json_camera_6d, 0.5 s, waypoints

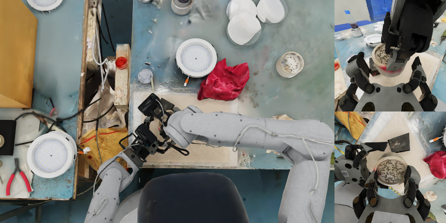R 10 39 1108, -18 0 98, 69 -72 13, 75. L 5 45 1114, 71 -67 20, 70 70 -14, 115. Camera 1219, 0 -18 -98
{"right": {"position": [0.010, 0.039, 1.108], "rotation": [-0.703, -0.699, -0.132, 0.687, -0.715, 0.127], "gripper": 0.075}, "left": {"position": [0.005, 0.045, 1.114], "rotation": [0.047, -0.242, -0.969, 0.702, 0.698, -0.140], "gripper": 0.115}}

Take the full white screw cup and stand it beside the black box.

{"right": {"position": [0.010, 0.040, 1.108], "rotation": [-0.703, -0.698, -0.132, 0.687, -0.716, 0.126], "gripper": 0.034}, "left": {"position": [0.011, 0.038, 1.115], "rotation": [0.048, -0.243, -0.969, 0.702, 0.698, -0.140], "gripper": 0.116}}
